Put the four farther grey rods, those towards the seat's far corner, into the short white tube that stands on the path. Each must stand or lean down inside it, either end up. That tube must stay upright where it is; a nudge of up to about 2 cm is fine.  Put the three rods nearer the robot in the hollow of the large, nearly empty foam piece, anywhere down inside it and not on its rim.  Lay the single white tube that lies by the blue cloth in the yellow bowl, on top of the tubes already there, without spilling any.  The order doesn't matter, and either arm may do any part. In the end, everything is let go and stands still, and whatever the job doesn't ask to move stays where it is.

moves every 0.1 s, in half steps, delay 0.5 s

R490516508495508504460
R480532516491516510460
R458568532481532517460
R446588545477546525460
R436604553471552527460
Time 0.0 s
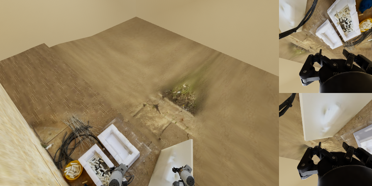C551 R601917322498589546400500495088e592867173 L456842314496587549400501491087e450855185

R437602554472554529464
R436602553470554530474
R436602553471554532484
R434604553471554532495
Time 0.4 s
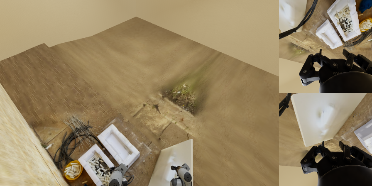C551 R596927325496592538401491513060e591859182 L456842314496587549400501491087e450855185

R435602555473554531500
R432602554472552529500
R430604555473552531500
R431604557471554532500
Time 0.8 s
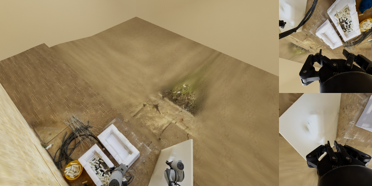C551 R581952336485597518422477559018e589844215 L456842314496587549400501491087e450855185

R433604556473554531500
R437600554474552528500
R436596553474550528500
R453570540482536521500
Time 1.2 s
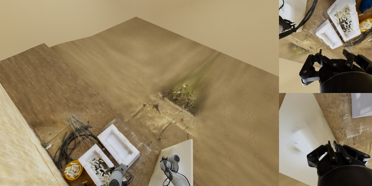C551 R569971345471595508453479585019e589842243 L456842314496587549400501491087e450855185

R468546529488524515500
R487512511496512508500
R494502502
hold
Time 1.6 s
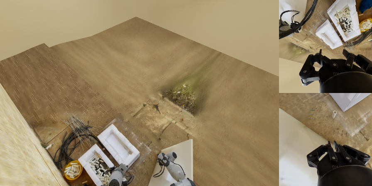C551 R556992355453588504494493600019e587850271 L456842314496587549400501491087e450855185

hold
hold
hold
hold
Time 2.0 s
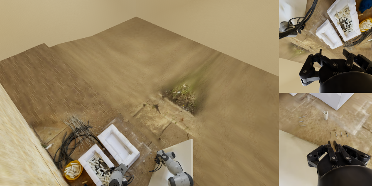C551 R550999360446584505509500600019e587857282 L456842314496587549400501491087e450855185

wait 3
R494502502
R488504502
R489506504
R489506504
R489506504
R491504503
R489506504
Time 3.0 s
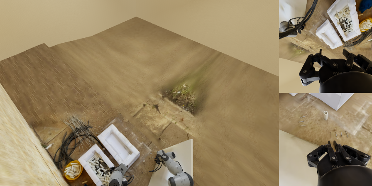C551 R550999360446584505509500600019e587857282 L456842314496587549400501491087e450855185

R489506504
R489506504
R489506504
R489506504
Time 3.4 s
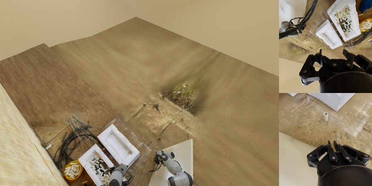C551 R548999360446584505509500600019e586858283 L456842314496587549400501491087e450855185

R489506504
R489506504
R487506505
R489506504
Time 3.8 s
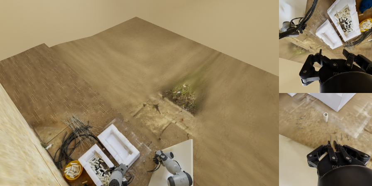C551 R546999361446584505509500600019e585859284 L456842314496587549400501491087e450855185

R489506504
R489506504
R491504505500502500500
R495506504
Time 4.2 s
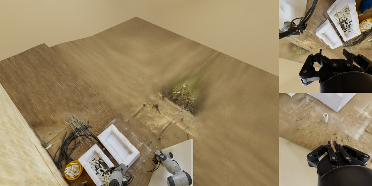C551 R544999361446584505509500600019e585860285 L456842314496587549400501491087e450855185

R499506503
R499506503
R499508503
R499506503
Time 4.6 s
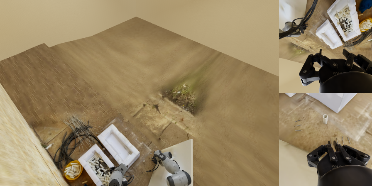C551 R541999361446584505509500600019e584860285 L456842314496587549400501491087e450855185

R499506503
R498506501
R500508500
R500500500
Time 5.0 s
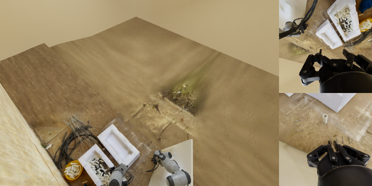C551 R541999362446584505510500600019e584861286 L456842314496587549400501491087e450855185

hold
hold
hold
R500500500500500500482
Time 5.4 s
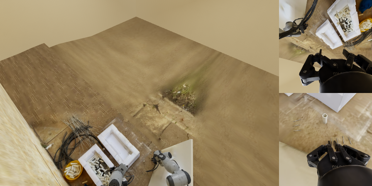C551 R541999362446584506510500600019e584861287 L456842314496587549400501491087e450855185

R500502500500500500482
R500502500500500500485
R500502500500500500495
hold
hold
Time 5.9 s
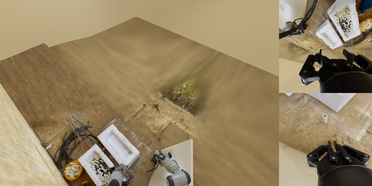C551 R541999362446584506510500600017e584861287 L456842314496587549400501491087e450855185

R500492500
R500482500501498497499
R493466498507492489499
R487454494512486479499
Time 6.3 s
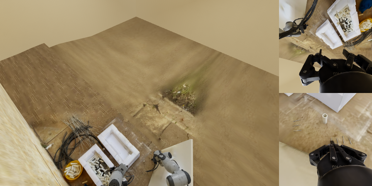C551 R541999362446584506510500600002e584861286 L456842314496587549400501491087e450855185

R477458489520476465499
R474468488526468455499
R474474488529466449499
R475474490529466449499
R478472491527468452499
R483476493524472455499
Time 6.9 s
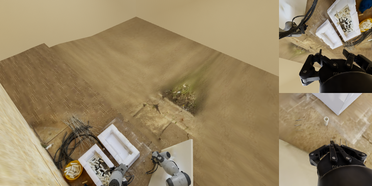C551 R539999362454588508500491600002e581857281 L456842314496587549400501491087e450855185

R490484495517482471499
R490484497518482472499
R499488503515486478499
R483486493519484470499
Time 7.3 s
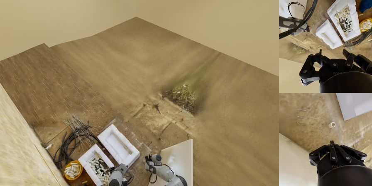C551 R532994360482596519469476592002e571853271 L456842314496587549400501491087e450855185

R487490498513486478499
R481488500523480469499
R476490498528470458499
R463492492535466449499
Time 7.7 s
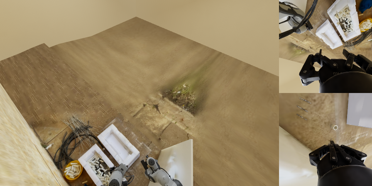C551 R529991359500595531448473581002e562852264 L456842314496587549400501491087e450855185

R456496490534466452499
R468494501531468455499
R471492502530470460499
R476492498523478470499
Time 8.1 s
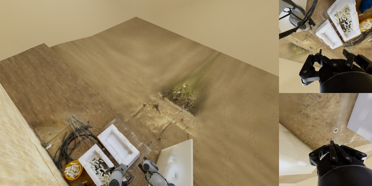C551 R525989358513589544431477568002e551855255 L456842314496587549400501491087e450855185

R485494499517486481499
R497494503506494492499
R501492508
R499494504
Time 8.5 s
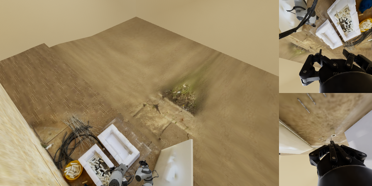C551 R517989355527570567410493543002e530868235 L456842314496587549400501491087e450855185

R500496500
hold
hold
hold
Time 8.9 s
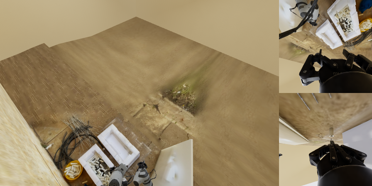C551 R514989355528559575406501535002e523878225 L456842314496587549400501491087e450855185

hold
hold
hold
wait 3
R501506504
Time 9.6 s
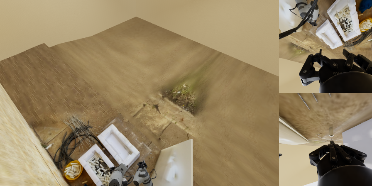C551 R514989355528560575406501534002e523878226 L456842314496587549400501491087e450855185

R500514506
R501524508
R498530507
R498526505
R497518503
R497510503501500502517
R499506503501500502517
R499504503500500500515
